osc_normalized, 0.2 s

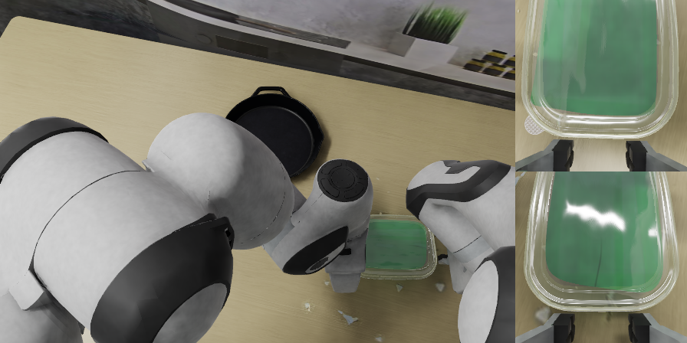R 448 -271 55, -4 20 -98, 98 20 1, 39. L 411 -87 54, 3 -14 -99, -98 -20 0, 39. Camera 97 3 946, 43 9 -90, 21 -98 0

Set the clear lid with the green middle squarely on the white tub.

[-0.003, 0.020, 0.085, 0.000, 0.000, 0.000, -0.05, -0.003, 0.019, 0.085, 0.000, 0.000, 0.000, -0.04]
